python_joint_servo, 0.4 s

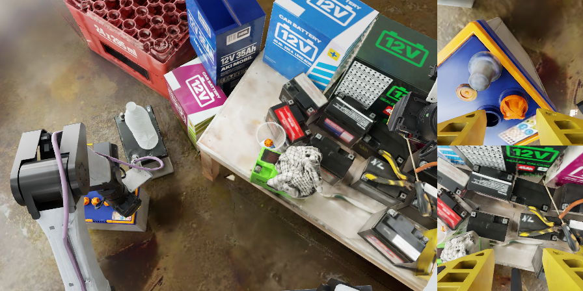R joints -25 84 88 -69 0 0, 301 -351 324, 37 -17 -92, -42 -91 0, 38. L joints 7 141 54 -4 -1 50, 289 248 -108, -2 1 -100, -68 -74 1, 40. Camera 69 0 892, 35 -2 -94, -6 -100 0
right.servo_j([-0.443, 1.474, 1.532, -1.213, -0.008, -0.003])
right.gripper.move(0.038)
left.servo_j([0.120, 2.459, 0.941, -0.072, -0.009, 0.869])
left.gripper.move(0.040)

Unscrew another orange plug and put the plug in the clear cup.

right.gripper.move(0.037)
left.servo_j([0.118, 2.469, 0.936, -0.053, -0.002, 0.868])
